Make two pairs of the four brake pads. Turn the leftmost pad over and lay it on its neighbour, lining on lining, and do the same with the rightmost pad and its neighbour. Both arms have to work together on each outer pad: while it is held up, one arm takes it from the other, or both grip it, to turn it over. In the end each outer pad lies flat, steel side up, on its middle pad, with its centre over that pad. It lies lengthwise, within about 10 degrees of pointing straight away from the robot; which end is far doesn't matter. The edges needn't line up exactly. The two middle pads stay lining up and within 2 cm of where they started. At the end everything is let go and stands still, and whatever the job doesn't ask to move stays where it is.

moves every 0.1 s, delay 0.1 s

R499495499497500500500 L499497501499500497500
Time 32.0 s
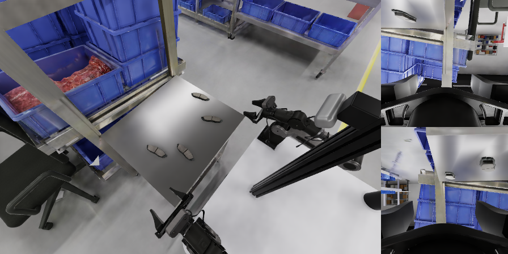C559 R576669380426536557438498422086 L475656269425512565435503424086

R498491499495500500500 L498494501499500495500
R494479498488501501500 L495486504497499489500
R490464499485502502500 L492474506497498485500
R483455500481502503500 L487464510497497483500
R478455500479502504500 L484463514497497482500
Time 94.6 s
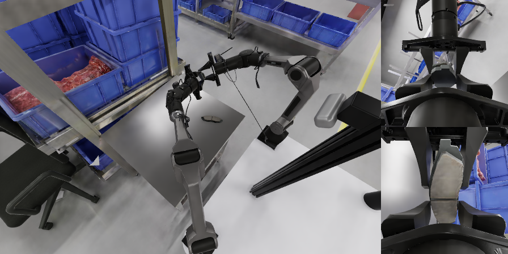C559 R512640408407536492464416540037 L513636402552521583535583457038

L499500503501499501463
L499500503501499501463
L499500503
L499500504
L499500504
L499500503
L499500503
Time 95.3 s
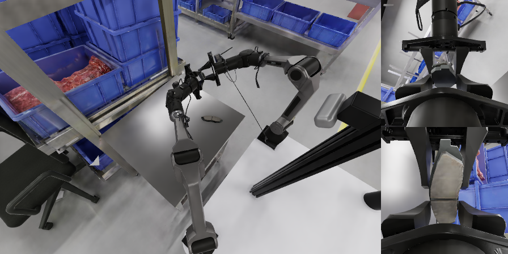C559 R512640409407536492464416540037 L513636403552521583535583457039

L499500503
L499500503
L499500503
L499500503
L499500503
L499500503
L499500503
L499500502
L498500502
L498500502
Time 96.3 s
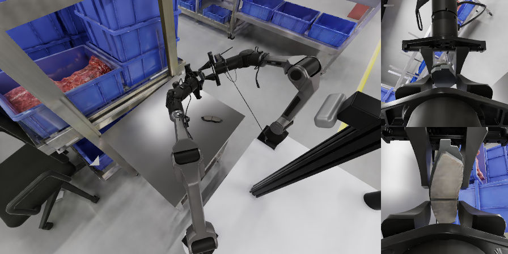C559 R512640409407536493465415540037 L513636403552521583535583457038

R500500499499500500540 L499500501
R500500499499500500540 L498500501
R500500499500500500540 L498500501
R501503500502500499522 L499493500
R501504500502500499507 L500486498503499500490
R501505501 L500482498503499500490
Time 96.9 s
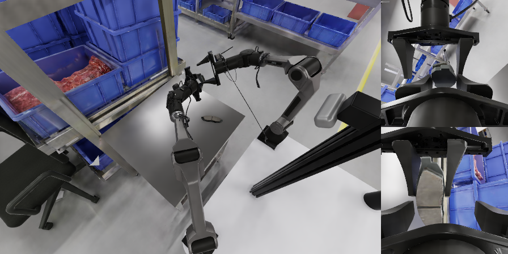C559 R512639409406534492466416542084 L512641404551524583534583455038

R501506501 L500482498503499500490
R501507501502500498500 L500481498504500500490
R501507501502500498500 L500480498504500499490
R506505502502500498500 L498479493504499499490
R511503503502500498500 L496479489504499500490
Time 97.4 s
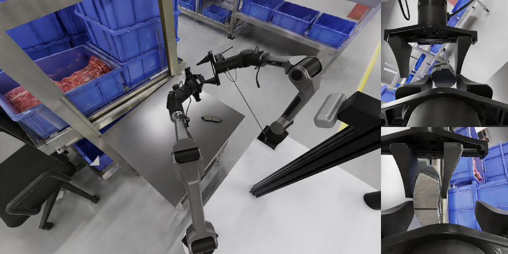C559 R512638408406534493467416543084 L512642404551525583534583455038

R523500507502501498500 L500486486500499505490
R535498514502503497500 L505494485497499511490
R539500525503507497500 L507503485494499515490
R538506529502509497500 L508505486493498517490
R530511526501508496500 L508499489496498514490
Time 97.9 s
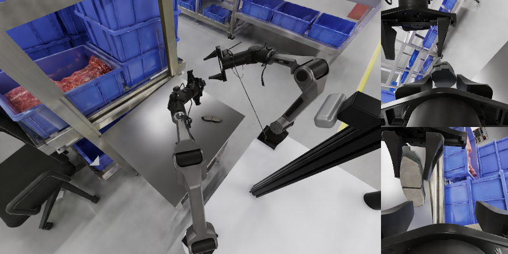C559 R521634413405532497470415543085 L514646399547536580524583449038

R527512526500508496500 L506497489497498516490
R526512525500508496500 L505497488497497519490
R522511521500507497500 L504499486497497522490
R518511517501506497500 L505499486497497524490
R511512510500503497500 L505498487499498524490
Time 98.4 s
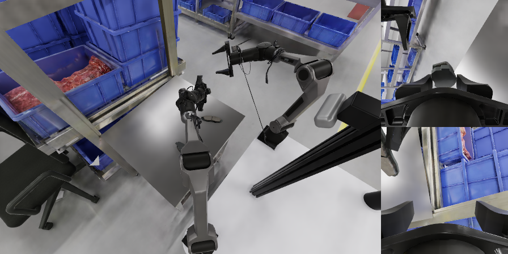C559 R531633422406533507474415546085 L519653393538556573502579438038

R507512506500502497500 L504497489500498525490
R505513503500501497500 L504497490501499526490
R504513502500500497500 L503497492502499526490
R504513503500500497500 L504498492502500526490
R504512503500500497500 L504499492502501526490
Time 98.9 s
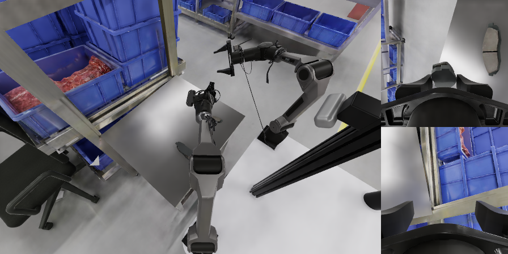C559 R532633423406533509475415547085 L525659386522572566478569431038

R504512503501500497500 L504501492501502527490
R503512503501501497500 L504502492501503527490
R503512503501501497500 L503503492501503527490
R504512503500501497500 L503504492501503528490
R503512503501501497500 L502504492501503528490
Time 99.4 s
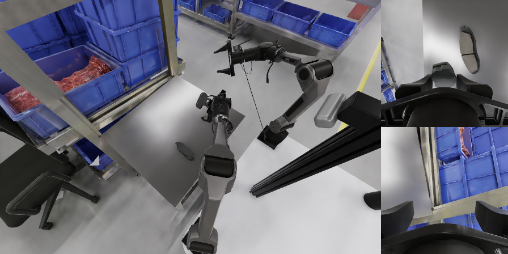C559 R532633423406533509475415547085 L531667378499582557454551427038

R503512503501501497500 L501505493501503529490
R503512503500501497500 L500506494501503529490
R503512504500501497500 L498506495501502528490
R503512504500501497500 L495502498502502524490
R503512504500501497500 L492499499502502522490
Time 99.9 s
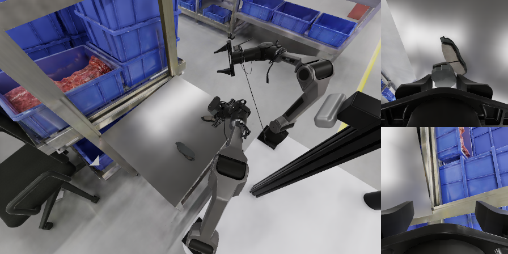C559 R532633423406532509475415547085 L536672373479582553440532426038

R503512504500501497500 L491496500503502521490
R503512503500501497500 L489495501503501521490
R503512503500501497500 L488494502504501519490
R503510504501501497500 L489493502504501520490
R503509504 L490491502505502520490
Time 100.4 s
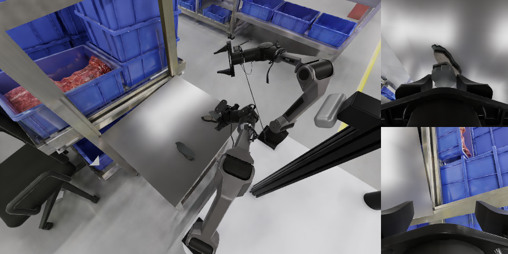C559 R532634423406533508474415547085 L539676369466579551436520426038

R502508504 L489489503505502519490
R502508504 L488488504505502518490
R502508504 L486487504505501517490
R502508504 L485487505505501515490
R502508504 L484487506504501514490
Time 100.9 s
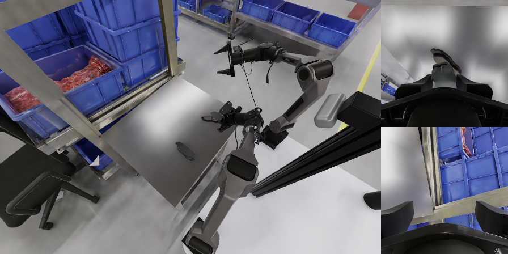C559 R532634423406533509474415547085 L541677368460575552433515427038

R502508504 L484487507504501513490
R502507503 L483486507504501513490
R501505502 L484485508505501512490
R501503502 L484483508505502512490
R500502501 L484483508505502512490
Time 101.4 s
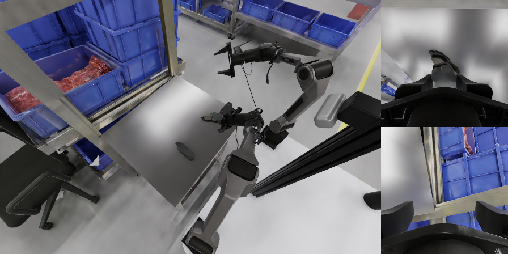C559 R533636424407535510473415546085 L541678368459575551433513427038

L484483508505502512490
L484483508505502512490
L484483508505502512490
L486485507505502511490
L486486507504501510490
L487486506504501510490
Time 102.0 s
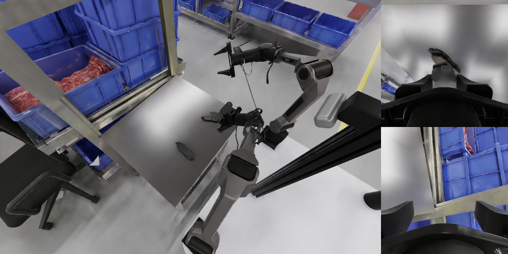C559 R533636424407535510473415546085 L540677368458574552433513427038

L487485506504501510490
L487485507504501510490
L487485507504502510490
L488485507505502510490
L488485507505502509490
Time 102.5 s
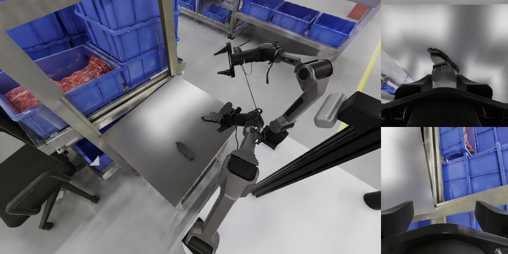C559 R533636424407535510473416546085 L540677368457574552433512427038

L488485507505502509490
L488485507505502510490
L488485508505502509490
L489485508505502509490
L489485508505502509490
L489485508505502509490
L489485508505502509490
L489485508505502509490
L490486507504502509490
L491488505503502507490
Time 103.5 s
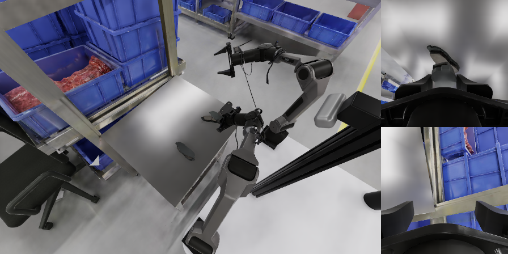C559 R533636424407535510473416546085 L539676369455572553432512427038

L493491504502501505490
L494492503502501505490
L495492503502501505490
L495492503502501505490
L494493502502501504490
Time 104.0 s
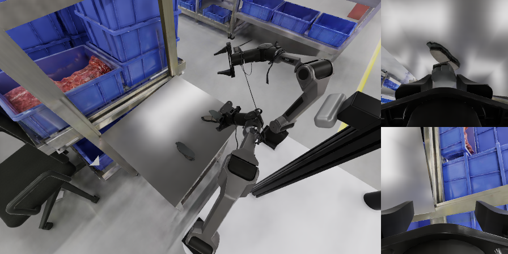C559 R533636424407535510473416546085 L538675369455571554432511428038

L494493502502501504490
L495493502502501504490
L496492503502501504490
L496492504502501504490
L495492504502501504490
L495492504502501504490
L496492504502501504490
L496492504502501504490
L496492504502501504490
L496492504502501504490
L496492504502501504490
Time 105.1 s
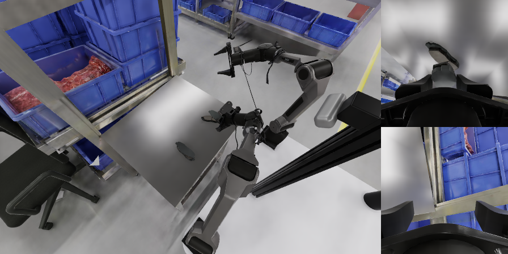C559 R533636424407535510473416546085 L538676369454571554432511428038

L496493503502501503490
L497495501
L498497500
L499498500
L499498500
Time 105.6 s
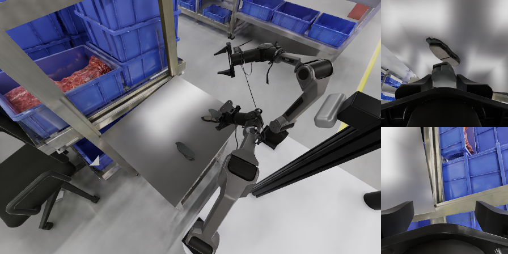C559 R533636424407535510473416546085 L537674370453569555431510429038

L499498500
L499498500
L499498500
L499498500
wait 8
L496506504499499501490
L493511509
L490517514
L487521516
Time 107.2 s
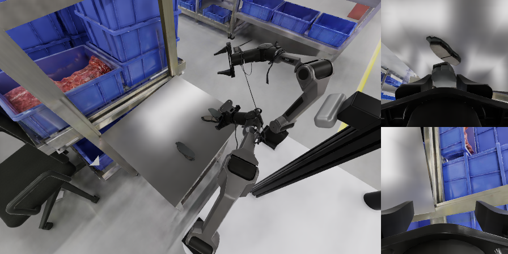C559 R533636424407535510473416546085 L537675371452568555431510428038

L489520516499499501490
L492517515
L496511512
L498509508
L500509507
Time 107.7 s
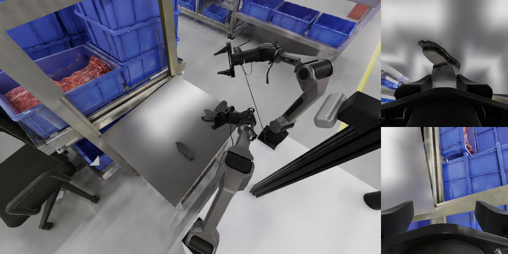C559 R533636424407535510473416546085 L532681375450569553432507427038

L500510506
L500511506
L500511504
L499512503
L499510502
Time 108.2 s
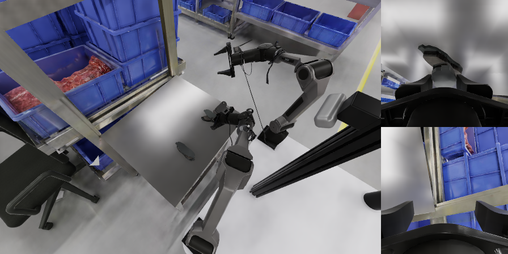C559 R533636424407535510473416546085 L532684376450568554431507428038

L499508502500500499537
L499506502500500499537
L499505502500500499531
L500506501500499498511
L500507501
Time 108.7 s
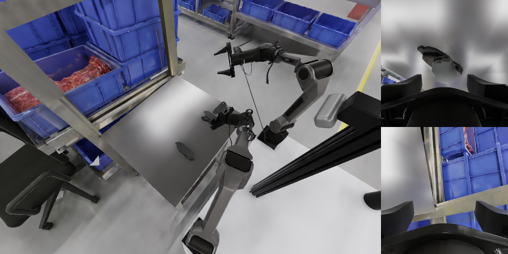C559 R533636424407535510473416546085 L532684376450567555431507428073

L500507501
L500507500
L500507500
L501507500
L500507500
L500507500
L500507500
L501508500
L501507500
L500507500
L500507500
L500507500
L500507500
L501507500
L501507500
L501506499
